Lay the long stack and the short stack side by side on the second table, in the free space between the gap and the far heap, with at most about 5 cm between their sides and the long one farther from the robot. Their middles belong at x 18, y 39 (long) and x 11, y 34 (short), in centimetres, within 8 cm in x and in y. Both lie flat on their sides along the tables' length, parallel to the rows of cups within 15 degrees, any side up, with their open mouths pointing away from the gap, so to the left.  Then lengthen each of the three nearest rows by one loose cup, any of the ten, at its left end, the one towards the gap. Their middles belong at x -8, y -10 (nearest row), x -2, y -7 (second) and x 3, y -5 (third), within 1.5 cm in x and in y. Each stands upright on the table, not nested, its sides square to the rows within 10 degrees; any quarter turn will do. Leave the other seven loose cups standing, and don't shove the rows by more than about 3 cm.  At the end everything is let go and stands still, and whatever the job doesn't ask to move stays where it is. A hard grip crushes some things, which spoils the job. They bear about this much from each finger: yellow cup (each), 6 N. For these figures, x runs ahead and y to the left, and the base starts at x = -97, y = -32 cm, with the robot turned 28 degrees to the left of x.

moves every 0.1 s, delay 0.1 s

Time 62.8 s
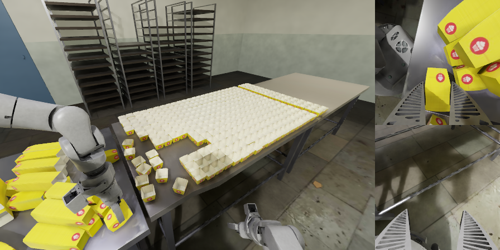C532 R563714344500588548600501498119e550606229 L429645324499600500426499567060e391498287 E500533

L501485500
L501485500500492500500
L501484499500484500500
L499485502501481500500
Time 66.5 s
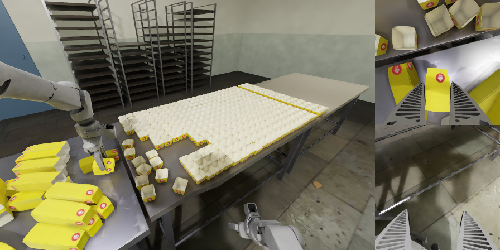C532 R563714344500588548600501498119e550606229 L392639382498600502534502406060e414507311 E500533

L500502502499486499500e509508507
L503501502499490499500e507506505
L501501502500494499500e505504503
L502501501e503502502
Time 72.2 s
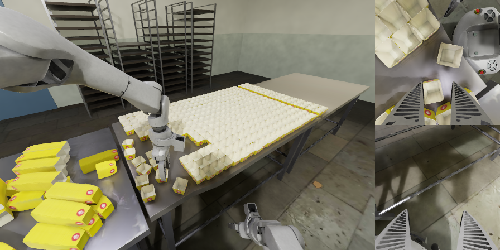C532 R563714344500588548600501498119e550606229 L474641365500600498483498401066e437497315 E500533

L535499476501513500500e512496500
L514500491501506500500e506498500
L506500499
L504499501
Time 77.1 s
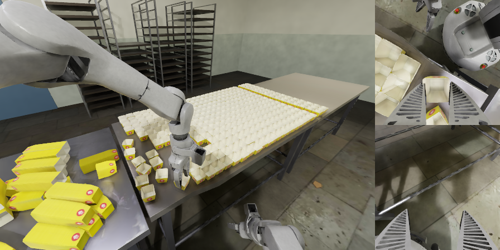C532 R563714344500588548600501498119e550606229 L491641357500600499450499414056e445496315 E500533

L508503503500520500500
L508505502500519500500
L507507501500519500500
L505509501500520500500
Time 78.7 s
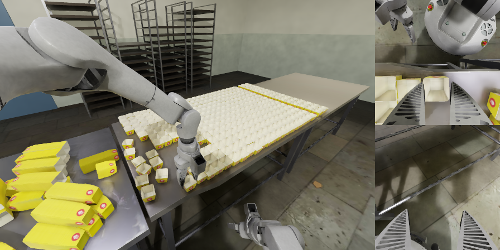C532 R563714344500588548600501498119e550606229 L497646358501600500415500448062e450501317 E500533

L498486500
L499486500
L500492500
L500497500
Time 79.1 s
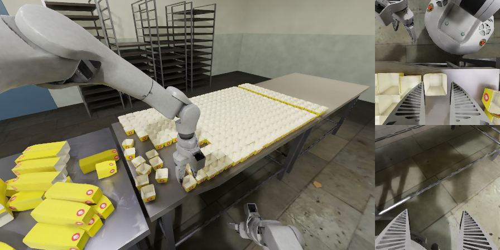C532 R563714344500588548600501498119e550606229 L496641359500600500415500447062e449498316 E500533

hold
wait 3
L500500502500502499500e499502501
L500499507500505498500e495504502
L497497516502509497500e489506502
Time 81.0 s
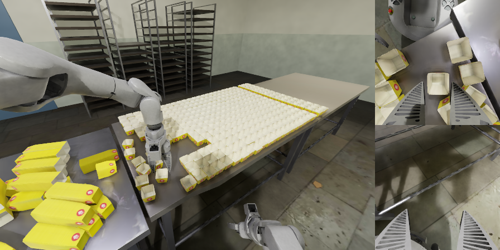C532 R563714344500588548600501498119e550606229 L465640371500600499400500492062e430506317 E500533

L498501501
L498501501
L498501501
hold
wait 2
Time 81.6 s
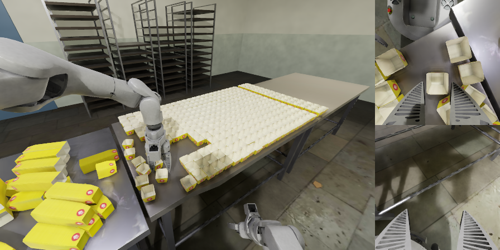C532 R563714344500588548600501498119e550606229 L464640371500600499400500492062e430506317 E500533

L500503501
L501506502
L501507502
L502507501
L502509501
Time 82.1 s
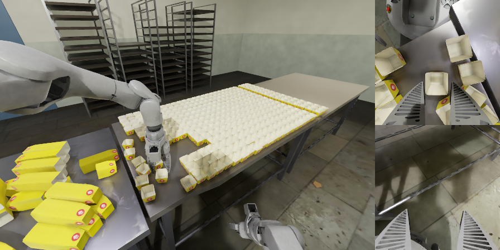C532 R563714344500588548600501498119e550606229 L464642372500600500400500492062e430507317 E500533

L502510500
L502507500
L502506500
L501507501
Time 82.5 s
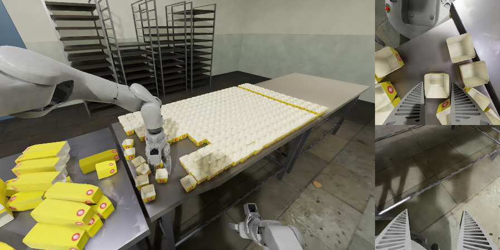C532 R563714344500588548600501498119e550606229 L464645371500600499400500492062e431509318 E500533

L501507501
L501504501500501500495
L502501500501501500495
L502500500500500499495
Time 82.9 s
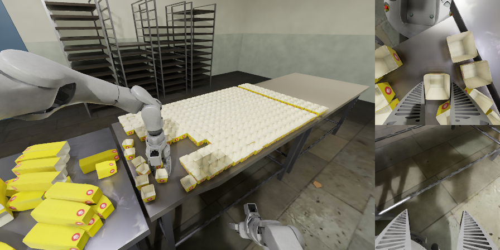C532 R563714344500588548600501498119e550606229 L464647372500600500400499492059e432511318 E500533

L501499501500500499495
L500500501500500500495
hold
hold
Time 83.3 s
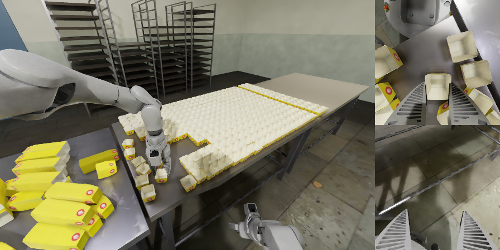C532 R563714344500588548600501498119e550606229 L464647372500600500400500493053e431510318 E500533

hold
L501495500
L500491500
L500488500
L499488500
L499488500
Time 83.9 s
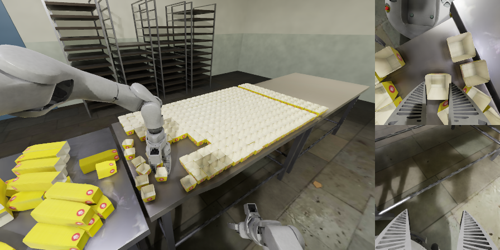C532 R563714344500588548600501498119e550606229 L465644372500600500400500493053e431509318 E500533

L500488500
L500492500
L500496500
hold
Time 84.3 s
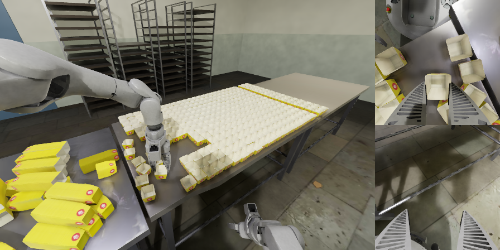C532 R563714344500588548600501498119e550606229 L465641372500600500400500493053e431507317 E500533

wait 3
L506500500500496500500
L511500500500493500500
L514500502500492500500
L515501503500491500500
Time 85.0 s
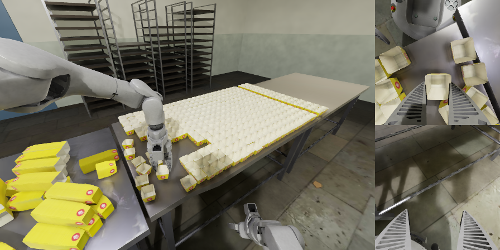C532 R563714344500588548600501498119e550606229 L467640371500600499401500486053e431506317 E500533

L515502502501491500500
L514502501501492500500
L514501501500492500500
L514500502500491501500
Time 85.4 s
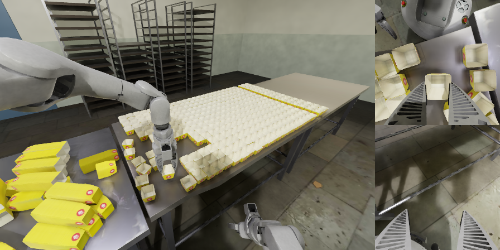C532 R563714344500588548600501498119e550606229 L473640372501600500403501474053e433506317 E500533

L514502502500491501500
L514502501500492500500
L514503501500492500500
L514503501500491500500
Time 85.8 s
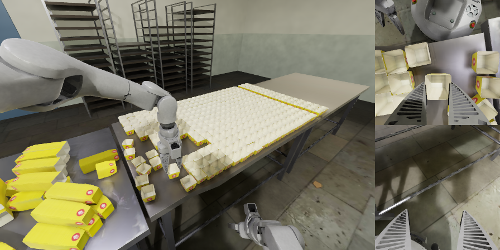C532 R563714344500588548600501498119e550606229 L479640373501600500407500462053e436507318 E500533

L514505500500491501500
L514506500500491501500e515500502
L513507500500493500500
L511507504501495500500
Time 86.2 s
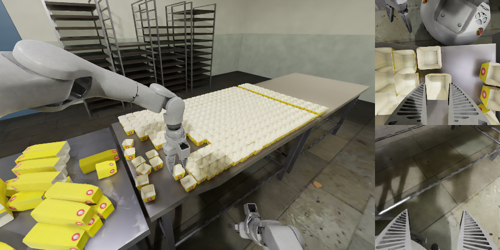C532 R563714344500588548600501498119e550606229 L484642372501600499413500451053e440507319 E500533

L507506503501497500500
L506508501
L505509501
L504510502
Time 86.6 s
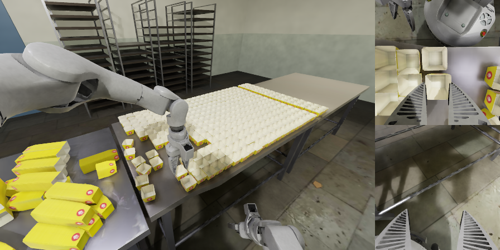C532 R563714344500588548600501498119e550606229 L487644373500600500415500448053e443509319 E500533

L503508502e510504501
L502507502e510503501
L501504502500500501510
L500502501500500500510
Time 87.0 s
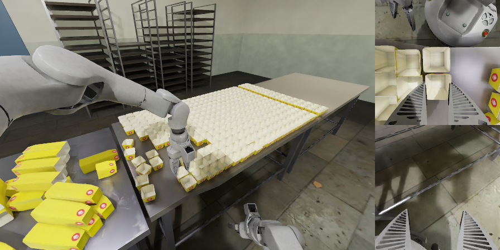C532 R563714344500588548600501498119e550606229 L488646373501600500415501448055e445510320 E500533

L499500499500500500506
L498497499
L497492500
L497489501
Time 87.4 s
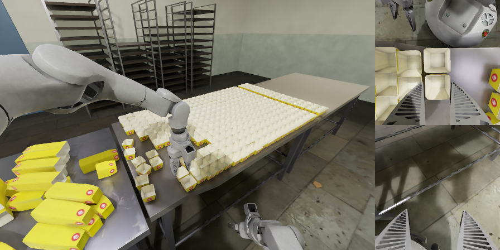C532 R563714344500588548600501498119e550606229 L488645373501600500415501448061e445509319 E500533

L497487501
L497486501
L498491502
L499497502
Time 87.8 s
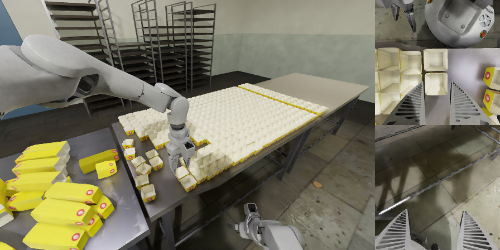C532 R563714344500588548600501498119e550606229 L488641373501600500415500448061e444506319 E500533

hold
hold
L484500505501502501500e493497499
L445498509504507502500e474489494
L406498502504512503500e451480486
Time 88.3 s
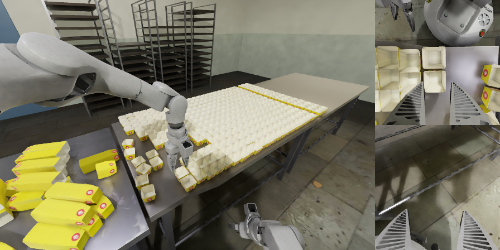C532 R563714344500588548600501498119e550606229 L482641374500600501413500450061e440504318 E500533

L396496482501514501500e439477478
L413497462497512498500e442481475
L448497464496508497500e460488479
L481497484498503498500e482495490
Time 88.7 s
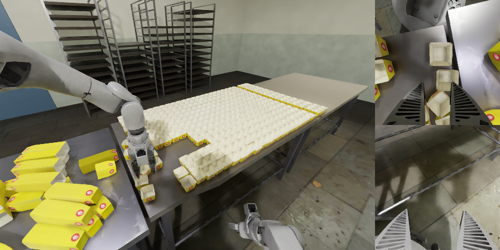C532 R563714344500588548600501498119e550606229 L446641365498600501406499466061e421498311 E500533

L495499497
L498501500
L498501500
L498501500
L498501500
hold
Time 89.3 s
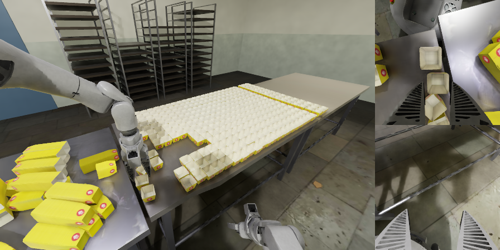C532 R563714344500588548600501498119e550606229 L443640362500600499405500468061e417497309 E500533

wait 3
L500503500
L499506500
L499508500
L498508500
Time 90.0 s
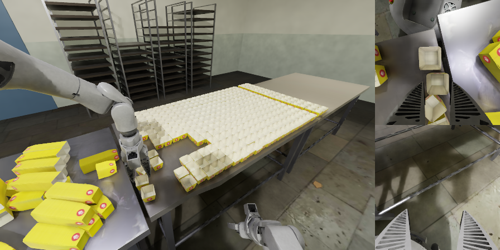C532 R563714344500588548600501498119e550606229 L443641362500600499405500468061e417497309 E500533

L499510501
L499511501
L500512501
L500512501
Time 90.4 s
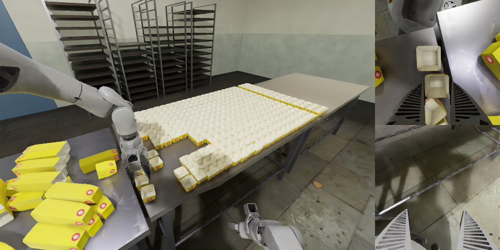C532 R563714344500588548600501498119e550606229 L442645362500600499405500468061e418499310 E500533

L500508501501499500495
L500503501501499500495
L500501500500500500495
L500500501500500500495
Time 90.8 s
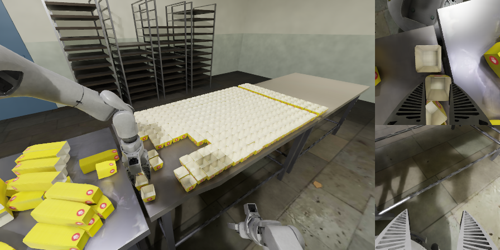C532 R563714344500588548600501498119e550606229 L443647362500600500405500467057e418501311 E500533

L500500501500500500495
hold
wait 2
L500495500
L500489500
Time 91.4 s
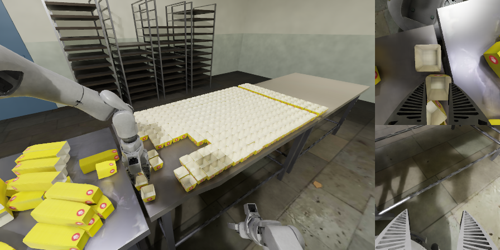C532 R563714344500588548600501498119e550606229 L442647362500600500405500467053e418500311 E500533

L500485500
L501485499
L501485499
L500485499
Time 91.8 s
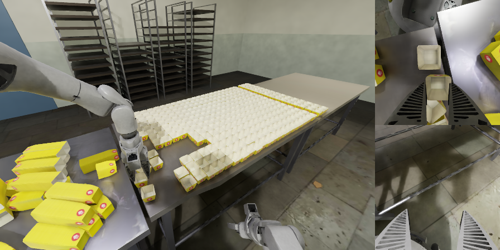C532 R563714344500588548600501498119e550606229 L443642362500600500405500468053e417498309 E500533

L500485499
L500485499
L499486499
L499486499
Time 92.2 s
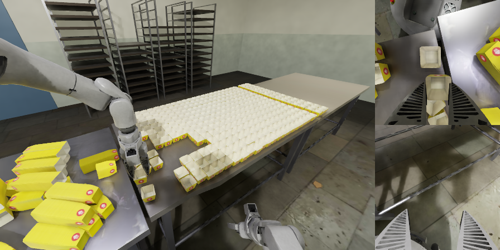C532 R563714344500588548600501498119e550606229 L443637363500600500405500468053e417494308 E500533

L500491498
L500496498
L500499498
hold
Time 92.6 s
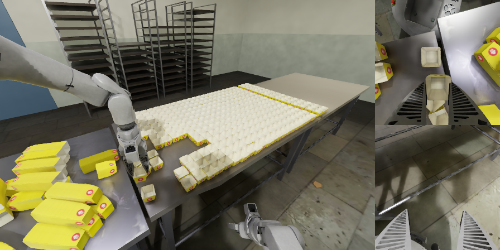C532 R563714344500588548600501498119e550606229 L443634363500600500405500468053e416493307 E500533

hold
hold
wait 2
L504500503
L509500506500499500500
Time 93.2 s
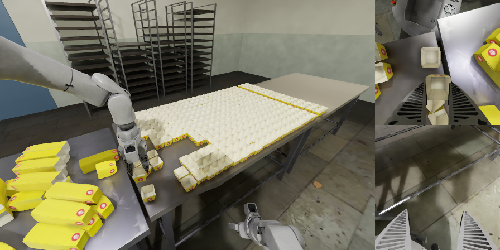C532 R563714344500588548600501498119e550606229 L443634362500600500406500467053e416493307 E500533

L513501508500498500500
L513501509
L512501509501498500500
L512500509
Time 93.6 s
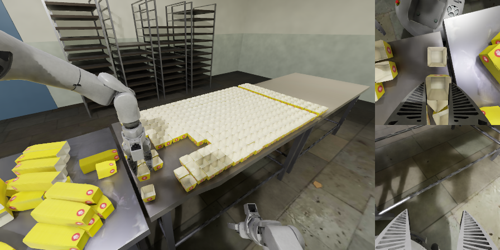C532 R563714344500588548600501498119e550606229 L447634364500600500406500465053e419494309 E500533

L512500509500498500500
L513501510
L513501510500498500500
L513501508
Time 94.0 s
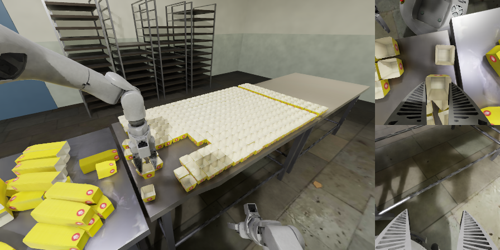C532 R563714344500588548600501498119e550606229 L452634368501600499407500463053e423495311 E500533

L512501509501498501500
L512501509501498501500
L513500509500498500500
L513500509
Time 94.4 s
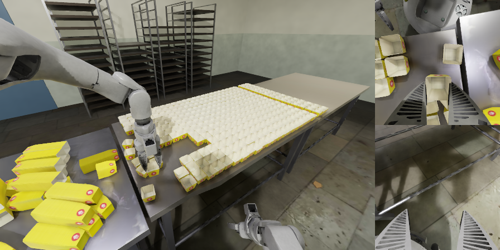C532 R563714344500588548600501498119e550606229 L456634370500600500408500460053e427496312 E500533

L513501508500498500500
L514501508
L513501509501498500500
L513501508
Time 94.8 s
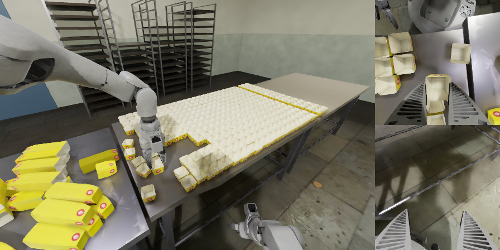C532 R563714344500588548600501498119e550606229 L461633373500600500410500457053e431498314 E500533

L513500508500498500500
L514500509
L514501509500498500500
L514502508
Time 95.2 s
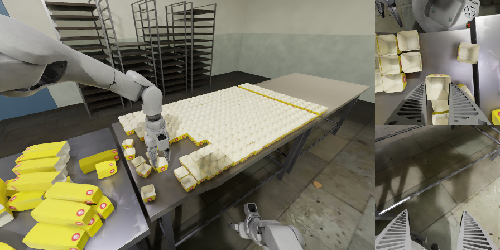C532 R563714344500588548600501498119e550606229 L465633376500600500411500455053e435500316 E500533

L513502508501498500500
L513501508500498500500
L514501508500498500500
L514502508500498500500
